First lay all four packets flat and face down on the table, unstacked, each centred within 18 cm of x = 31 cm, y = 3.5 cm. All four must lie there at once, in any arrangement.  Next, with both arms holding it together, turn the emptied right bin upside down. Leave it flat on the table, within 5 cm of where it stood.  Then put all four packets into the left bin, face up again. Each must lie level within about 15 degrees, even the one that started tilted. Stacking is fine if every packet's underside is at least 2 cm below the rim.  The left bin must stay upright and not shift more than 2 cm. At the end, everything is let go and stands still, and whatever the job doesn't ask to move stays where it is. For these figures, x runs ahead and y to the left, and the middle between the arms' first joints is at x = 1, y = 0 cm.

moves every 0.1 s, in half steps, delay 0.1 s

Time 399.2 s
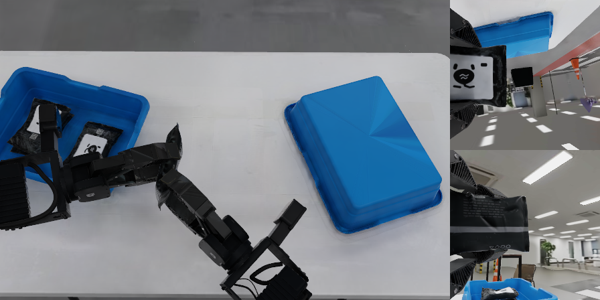C563 R473654312427479565484598513090e572652202 L483654320594511532516402487069e387631230

R504500503
hold
R527504497 L470502508501500504490
R550508493 L444504518502500511490
R548510493 L435516532505498525490
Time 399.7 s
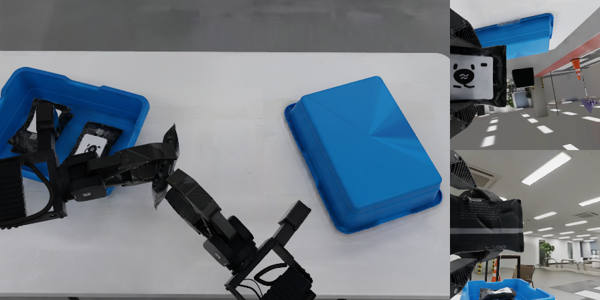C563 R479654312428479566483598513090e574651201 L478655321594514531519403487069e386629232

R534506494 L449526535508498534490
R526502493 L455530534507500536490
R526502493 L455532532505500536490
R526502493 L454532536507500536490
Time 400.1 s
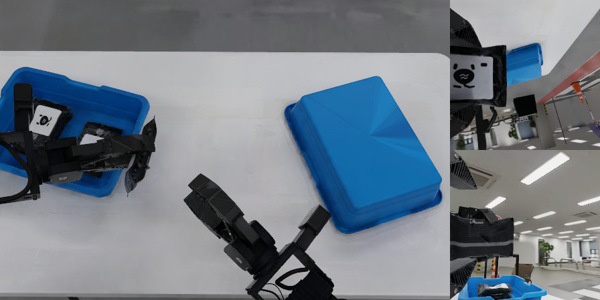C563 R485655311428479566484598513090e579649199 L468661328587536533543411483069e383624236

R525504495 L455532534507500536490
R525504495 L455530534505500536490
R525502495 L455530534505500536490
R525502495 L455530534507500536490
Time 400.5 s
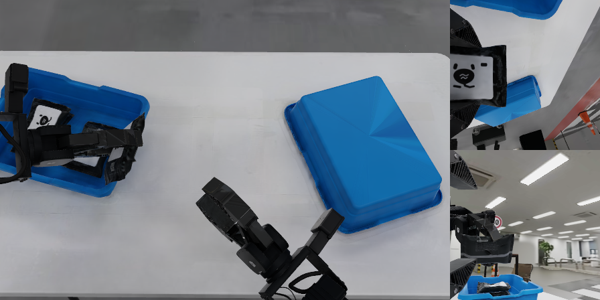C563 R490656310428479566484598513090e582647198 L458669335575556535565427479069e382620241

R525502495 L457530534507502536490
R526502493 L459530533505502536490
R526502493 L459528535506500534490
R525502495 L459530533506500534490
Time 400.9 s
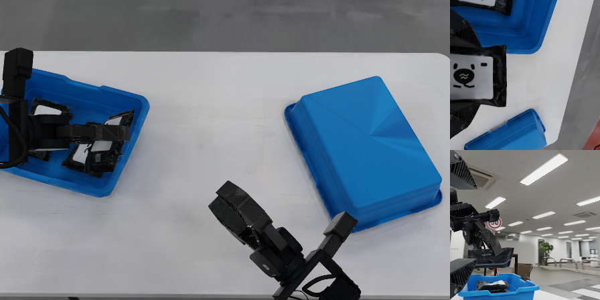C563 R495657309428479566484598513090e586645197 L449675342558572538581447476069e384618247

R525502495 L459532533505500536490
R525502495 L461530533505502536490
R526504493 L461530533506502534490
R515502495 L478516520504500519490
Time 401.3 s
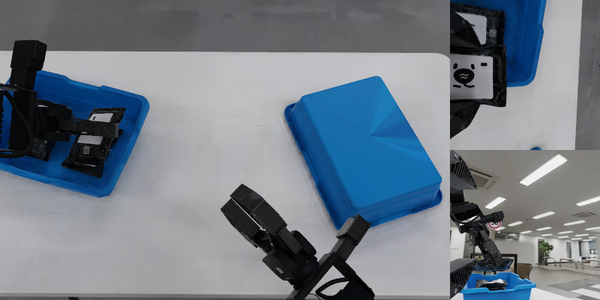C563 R500657308428479566484598513090e589643196 L439682349538583541592471474069e387617252

R513502496 L481516515503500517490
R515500497 L474520519504500523490
R517502497 L478520520504502523490
R509502498 L490510510502502513490
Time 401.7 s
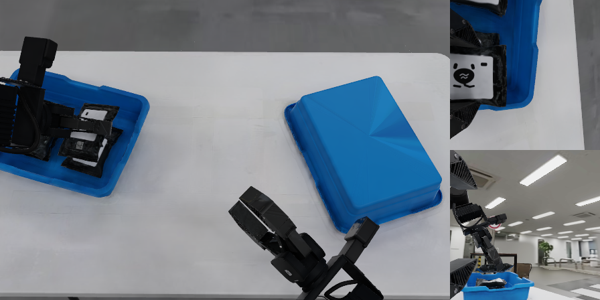C563 R503657307428479566484598513090e591642195 L435686353526586543595485473069e389616255

R507502497 L488510508500500508490
R509502498 L486512510502500511490
R509502498 L488512510502500513490
R509502498 L490508508502500511490
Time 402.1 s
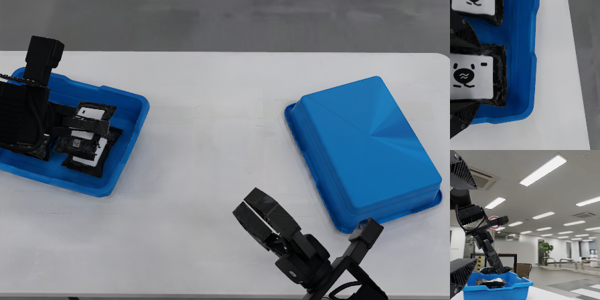C563 R504658307428479566484598513090e592642195 L432688355519588544596492473069e390616257

R507502497 L490508508500500508490
R506502499 L488508508500500508490
R506502499 L491508506500500508490
R506502499 L493508505501500506490
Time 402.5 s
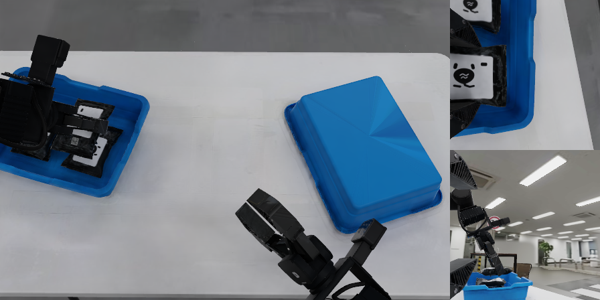C563 R505658307428479566484598513090e592641195 L430689356514588545596498473069e392616258

R504502499 L498504502
hold
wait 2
L498524502
L496544499
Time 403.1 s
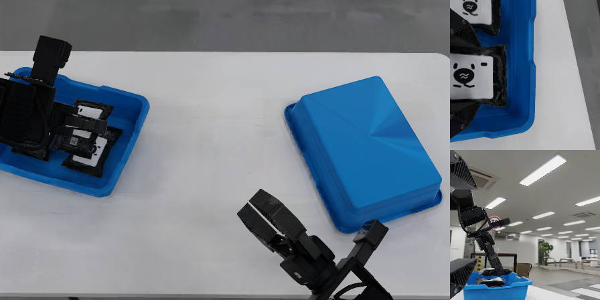C563 R506658307428479566484598513090e593641195 L429690358513588546596500473069e392617259

L498552491
L499544494498500502490
L501528496
L503522496
